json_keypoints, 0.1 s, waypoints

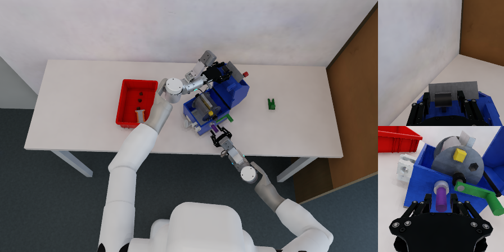R 531 -66 85, 83 52 -19, 56 -74 37, 29. L 709 -84 305, 58 -77 -25, -80 -60 0, 46. Camera 30 42 1267, 40 1 -92, 5 -100 1
{"right": {"points": [431.9, -129.2, 108.3, 517.6, -47.9, 75.9, 545.2, -84.6, 94.2]}, "left": {"points": [639.3, 8.5, 335.5, 682.6, -104.3, 305.3, 735.7, -64.3, 305.5]}}

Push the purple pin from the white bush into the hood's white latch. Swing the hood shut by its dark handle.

{"right": {"points": [432.7, -129.7, 108.3, 526.6, -59.5, 80.8, 537.7, -74.3, 88.2]}, "left": {"points": [640.0, 8.7, 334.7, 701.9, -90.1, 304.6, 717.9, -78.1, 304.7]}}
